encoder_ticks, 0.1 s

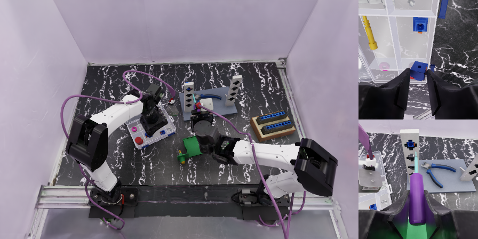R joints 63 78 41 22 54 12, 284 -40 201, 98 14 -15, 14 -99 0, 22. L joints -29 96 71 -56 4 31, 267 164 81, 8 -14 -99, -87 -49 0, 26. Camera -186 13 939, 51 2 -86, 1 -100 -2
2762,2934,2518,2300,2663,2186,22,1722,3145,2851,1410,2098,2404,26

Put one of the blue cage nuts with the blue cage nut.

2755,2948,2530,2303,2660,2184,11,1734,3178,2854,1441,2105,2444,16
